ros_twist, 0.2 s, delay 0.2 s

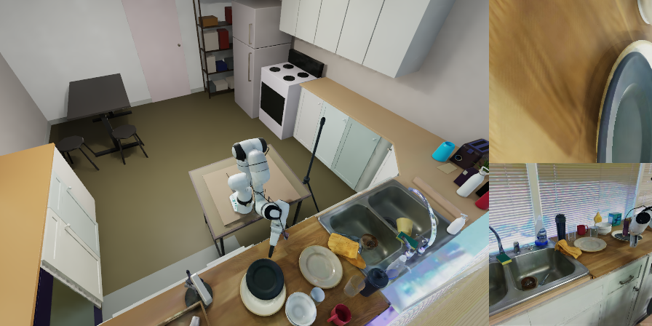R 498 -93 74, 50 -55 -67, 45 -49 75, 37. Camera 973 -524 1436, -64 34 -69, 47 88 0

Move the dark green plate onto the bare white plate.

twist: {linear: {x: 0.031, y: -0.035, z: -0.043}, angular: {x: 0.00, y: 0.00, z: 0.00}}
gripper: {position: 0.038}
